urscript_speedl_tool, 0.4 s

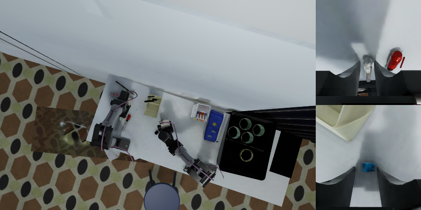R 32 1453 -44, -25 62 74, 95 0 32, 42. L -262 1459 14, -5 99 -13, 92 -1 -39, 27. Camera 1471, -1 100 6, 100 1 0

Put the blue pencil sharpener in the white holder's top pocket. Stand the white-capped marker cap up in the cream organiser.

speedl(in_tool([0.001, 0.000, 0.001, -0.01, 0.01, -0.01]), a=5) # right
rq_move(168) # right
speedl(in_tool([0.000, 0.002, 0.000, 0.00, 0.01, 0.00]), a=5) # left
rq_move(214) # left
